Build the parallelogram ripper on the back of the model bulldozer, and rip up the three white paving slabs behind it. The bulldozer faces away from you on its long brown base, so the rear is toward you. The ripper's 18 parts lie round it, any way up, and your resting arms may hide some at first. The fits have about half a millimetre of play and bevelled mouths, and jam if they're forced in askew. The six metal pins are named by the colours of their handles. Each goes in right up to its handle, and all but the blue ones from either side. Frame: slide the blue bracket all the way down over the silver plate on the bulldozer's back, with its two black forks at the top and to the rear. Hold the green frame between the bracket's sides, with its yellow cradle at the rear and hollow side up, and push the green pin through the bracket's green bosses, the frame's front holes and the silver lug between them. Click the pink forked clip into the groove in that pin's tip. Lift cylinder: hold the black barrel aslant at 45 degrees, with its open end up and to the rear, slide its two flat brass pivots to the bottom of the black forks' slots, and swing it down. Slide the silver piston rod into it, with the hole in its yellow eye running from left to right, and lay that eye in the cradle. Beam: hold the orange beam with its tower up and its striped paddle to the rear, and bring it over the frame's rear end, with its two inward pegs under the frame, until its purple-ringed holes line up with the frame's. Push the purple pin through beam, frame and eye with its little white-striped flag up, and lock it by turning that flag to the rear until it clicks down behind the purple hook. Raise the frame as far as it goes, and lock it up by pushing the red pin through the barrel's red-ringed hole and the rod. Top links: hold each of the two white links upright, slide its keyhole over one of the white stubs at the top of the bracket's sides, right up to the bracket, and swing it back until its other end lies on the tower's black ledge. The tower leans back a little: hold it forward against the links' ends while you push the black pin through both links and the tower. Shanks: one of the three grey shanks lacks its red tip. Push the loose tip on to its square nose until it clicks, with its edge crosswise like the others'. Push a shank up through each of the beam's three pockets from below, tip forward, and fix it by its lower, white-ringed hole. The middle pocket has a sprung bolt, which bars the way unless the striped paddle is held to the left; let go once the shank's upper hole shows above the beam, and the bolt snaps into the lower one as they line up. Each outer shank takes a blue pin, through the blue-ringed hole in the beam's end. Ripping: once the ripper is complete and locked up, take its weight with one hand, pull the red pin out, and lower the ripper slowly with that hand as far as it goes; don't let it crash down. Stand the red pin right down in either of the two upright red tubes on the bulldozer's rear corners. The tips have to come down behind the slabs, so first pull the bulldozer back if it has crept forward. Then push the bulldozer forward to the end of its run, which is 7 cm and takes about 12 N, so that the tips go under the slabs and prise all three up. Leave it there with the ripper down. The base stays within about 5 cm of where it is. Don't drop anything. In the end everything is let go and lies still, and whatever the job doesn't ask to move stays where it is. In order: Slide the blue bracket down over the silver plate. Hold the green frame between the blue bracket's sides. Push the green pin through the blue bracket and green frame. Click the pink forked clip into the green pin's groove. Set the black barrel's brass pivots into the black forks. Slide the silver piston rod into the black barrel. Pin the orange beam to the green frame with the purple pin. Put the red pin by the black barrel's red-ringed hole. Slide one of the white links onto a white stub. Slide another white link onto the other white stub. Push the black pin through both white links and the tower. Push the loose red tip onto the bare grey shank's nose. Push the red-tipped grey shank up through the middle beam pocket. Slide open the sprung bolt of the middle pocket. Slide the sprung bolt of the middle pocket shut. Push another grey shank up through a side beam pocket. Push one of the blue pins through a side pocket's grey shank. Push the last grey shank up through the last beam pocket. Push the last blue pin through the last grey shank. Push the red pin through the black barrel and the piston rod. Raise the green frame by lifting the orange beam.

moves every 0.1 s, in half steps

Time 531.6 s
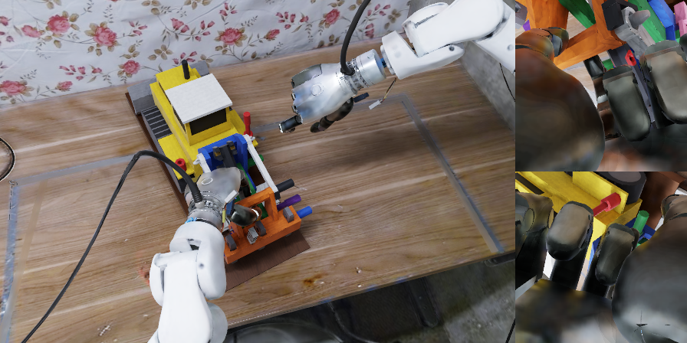C555 R522664391485599499599515508031e615604329 L496677357543586527452496588018e435657240

R574512479480512502500 L499506497
R570510482480514502500 L499506496
R545508489487508500500 L501508496
R538508491492506500500 L501508498
R533506487491506501500e521484488 L499508497
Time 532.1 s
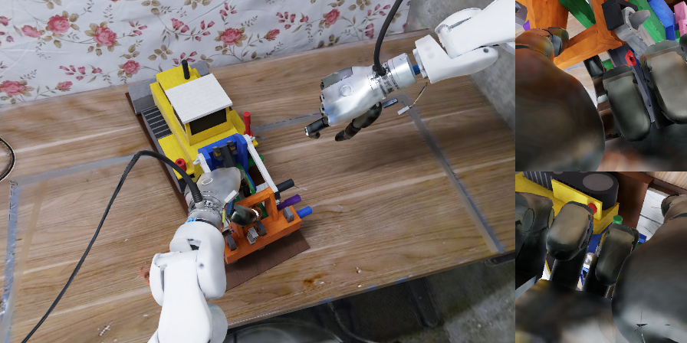C555 R533665387482598488598518498031e621602325 L496677357543586527452496588018e435657240

R537506488489506501500e521482488 L499506497
R532506491492506500500 L501506496
R525502495494504500500 L501508496
R523504494496504501500 L499508497
R519506491496502501500 L499506497
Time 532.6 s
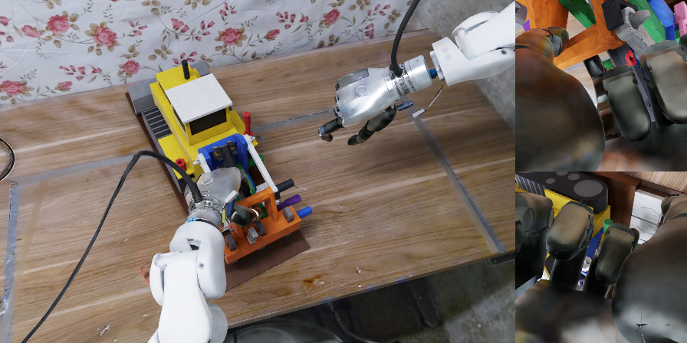C555 R539665385480597484598519493031e624600323 L496677357543586527452496588018e435657240

R519506491494502500500 L501506496
R518504491494502500500 L501508496
R514504494 L499508497
R509504497 L499506497
R506504495 L501506496
